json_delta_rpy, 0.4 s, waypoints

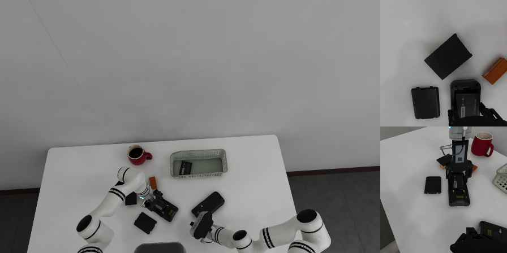R 259 -35 91, 33 48 -82, 83 -56 0, 0. L 367 126 34, -6 -20 -98, 83 -55 6, 52. Camera 71 -19 1275, 49 -1 -87, -3 -100 0

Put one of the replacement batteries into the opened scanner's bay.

{"right": {"position": {"x": 0.0, "y": -0.1, "z": -0.1}, "rotation": {"roll": -0.1, "pitch": 0.0, "yaw": 0.0}}, "left": {"position": {"x": -1.7, "y": 2.6, "z": -2.3}, "rotation": {"roll": 0.1, "pitch": 2.9, "yaw": -0.2}, "grip": 0.68}}
